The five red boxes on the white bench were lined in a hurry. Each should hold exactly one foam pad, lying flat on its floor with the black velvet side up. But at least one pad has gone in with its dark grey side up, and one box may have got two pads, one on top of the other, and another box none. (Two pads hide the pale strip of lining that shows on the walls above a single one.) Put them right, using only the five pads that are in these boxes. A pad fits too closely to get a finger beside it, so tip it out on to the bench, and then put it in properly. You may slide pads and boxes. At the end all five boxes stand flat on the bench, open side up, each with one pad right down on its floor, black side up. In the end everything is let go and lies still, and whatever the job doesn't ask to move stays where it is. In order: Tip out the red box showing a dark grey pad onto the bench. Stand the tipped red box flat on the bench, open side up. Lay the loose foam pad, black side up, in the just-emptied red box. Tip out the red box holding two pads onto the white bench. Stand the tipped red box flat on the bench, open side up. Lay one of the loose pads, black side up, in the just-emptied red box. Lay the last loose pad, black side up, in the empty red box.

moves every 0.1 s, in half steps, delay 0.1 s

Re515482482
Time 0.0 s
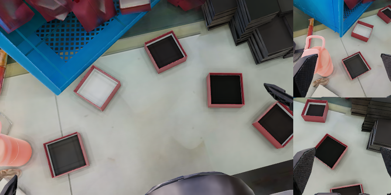C574 R572631302456562566585503553083e587628240 L439615254510559580599500487082e446610188

Re530462467
R494496499e538444456
R489488502505496505500e528452466
R489486504505498507500
R493484507507498505500
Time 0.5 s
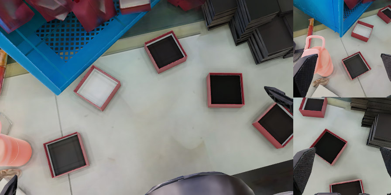C574 R572633301458564564585503553083e592621234 L439615254510559580599500487082e446610188

R499490506
R501492504
R502494502
R504494503
R504494503
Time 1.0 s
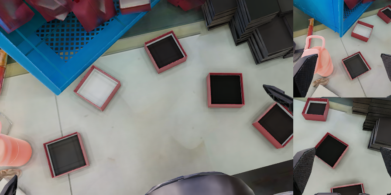C574 R571632301456562565584504554083e592620234 L439615254510559580599500487082e446610188

R502494502
R502496502
R502494500
R502494500
R502494502
R502494502
R502494502
R502480502
R500464502
R472476497498492498500
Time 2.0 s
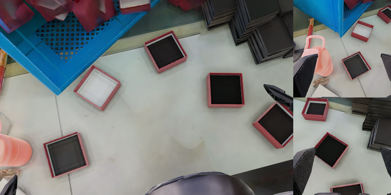C574 R571631301456562565584503554083e593620234 L439615254510559580599500487082e446610188

R443498492497484495500
R423516486494478491500
R447516489493484493500e501492516
R448518487493484495460e501490516
R438518485495480495460
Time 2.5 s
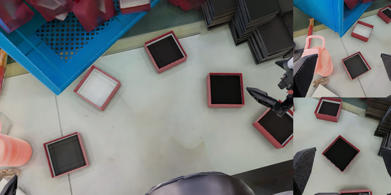C574 R561631300453566558578501563076e592619240 L439615254510559580599500487082e446610188

R417518485495474495460
R446516486495482495470
R446520482493482495482e496494524
R441522479493480495493e495494526
R419520477494474497500
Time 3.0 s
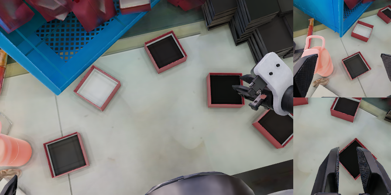C574 R547634298448570548568500573021e591619246 L439615254510559580599500487082e446610188

R444514484496482501500
R447520478494482499500e494492521
R441520479494480497500e495484526
R419518476496474499500
R442512482496482501500
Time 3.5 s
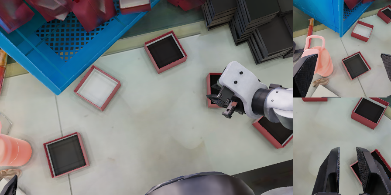C574 R533638294442573538555500584020e589618253 L439615254510559580599500487082e446610188

R445516478496484501500
R439516477496482501500e484488532
R422516472495474503500e474490544
R449514481496484501500
R445514478495484503500
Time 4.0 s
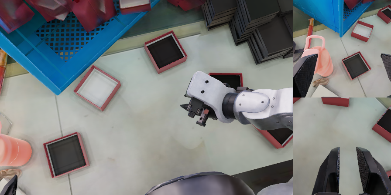C574 R519642289437573527541502591020e584617262 L439615254510559580599500487082e446610188

R439514477500482502500
R422516470499476504500
R453514481500484500500e469504525
R454514484500486500500e470502523
R443512480501482504500
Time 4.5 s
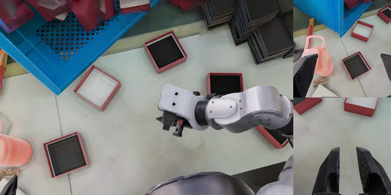C574 R507645284434573516528505596020e576622268 L439615254510559580599500487082e446610188

R420514470501476508500
R450510485503486505500
R450508483504486503500
R441508479503482505500
R424510468503476509500
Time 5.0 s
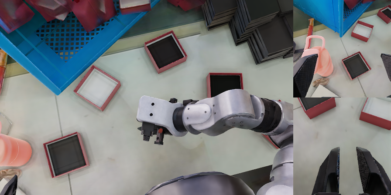C574 R495649278430571506515506599020e567625271 L439615254510559580599500487082e446610188

R450508483503486505500
R449506481505486507500
R439506475505482509500
R423508466504478511500
R449504481505486507500
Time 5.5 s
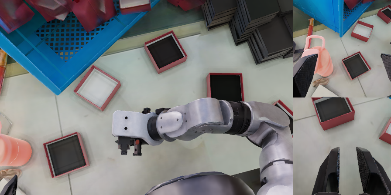C574 R482653271427568496501507600020e557627273 L439615254510559580599500487082e446610188

R447504478505486509500
R440504473504482511500
R421506462503478515500
R447502476504486511500
R447502476504486511500
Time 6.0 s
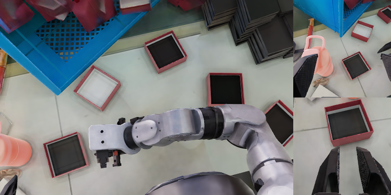C574 R469656264424564487489507599020e547629272 L439615254510559580599500487082e446610188

R440502469506482513500
R424504460505480515500
R448500474504486511500
R453498478504488511500
R455498478504488511500
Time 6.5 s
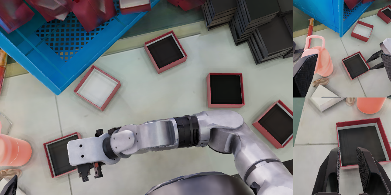C574 R459659258422560480479505598020e538630270 L439615254510559580599500487082e446610188

R450496471504486513500
R457494478504488511500
R465492482504490511500
R468490484505492509500
R474490485505492509500
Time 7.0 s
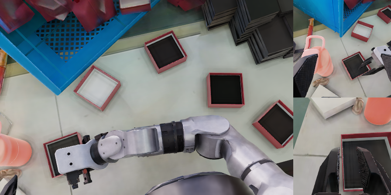C574 R451661254421556475472503596020e533630268 L439615254510559580599500487082e446610188

R482488489503494507500
R487490492503496507500
R489494492501496506500
R489496492501496506500
R491500492501496504500
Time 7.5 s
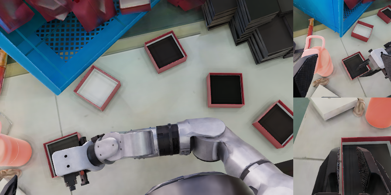C574 R449663253421555475471502596020e531630266 L439615254510559580599500487082e446610188

R491498492501496504500
R492494490501496504500
R490488490501496506500
R490486490501496506500
R492486490499496504500
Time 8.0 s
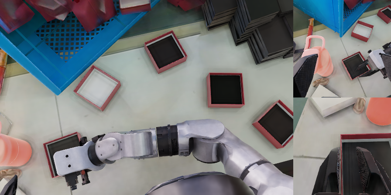C574 R449665253421555475471501596020e531630266 L439615254510559580599500487082e446610188

R492486490
R492486490
R491486492
R491484492
R491484492501498506500
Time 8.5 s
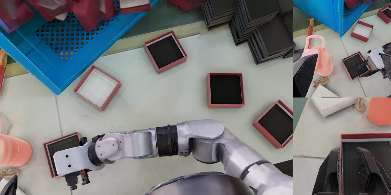C574 R449665253421555475470501595020e531631266 L439615254510559580599500487082e446610188

R493486495
R493486495
R494488497
R494490497
R494490497
R494490497
R494490497
R494490497
R494490497
R494490497
R494490497
R496492497
